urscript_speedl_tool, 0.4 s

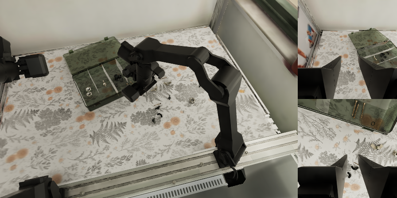R -24 644 443, -5 100 5, 69 0 73, 21. L -392 435 392, -16 67 73, 98 1 21, 35. Camera 716, 0 84 54, 100 0 0

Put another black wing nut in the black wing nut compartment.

speedl(in_tool([-0.175, -0.010, 0.042, -0.01, -0.15, -0.24]), a=5) # right
rq_move(188) # right
speedl(in_tool([0.000, 0.000, 0.000, 0.00, 0.00, 0.00]), a=5) # left
rq_move(151) # left
